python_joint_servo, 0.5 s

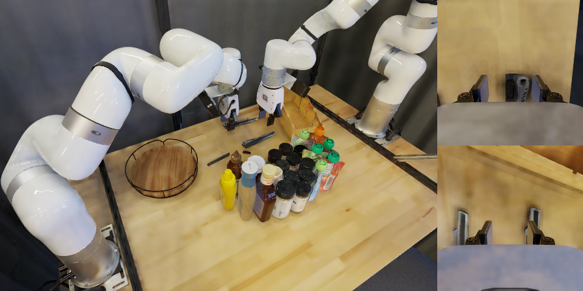R joints 174 -10 -203 45 5 35 146, 213 -161 59, 1 0 -100, -100 -2 -1, 43. L joints 18 47 12 100 -13 53 -138, 301 -36 25, 0 0 -100, 99 -12 0, 55. Camera -389 396 690, 62 -35 -70, -49 -87 0
right.servo_j([3.036, -0.172, -3.547, 0.781, 0.080, 0.618, 2.554])
right.gripper.move(0.043)
left.servo_j([0.318, 0.825, 0.217, 1.753, -0.230, 0.926, -2.408])
left.gripper.move(0.055)

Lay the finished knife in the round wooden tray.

right.servo_j([3.056, -0.135, -3.542, 0.747, 0.054, 0.616, 2.575])
right.gripper.move(0.044)
left.gripper.move(0.056)
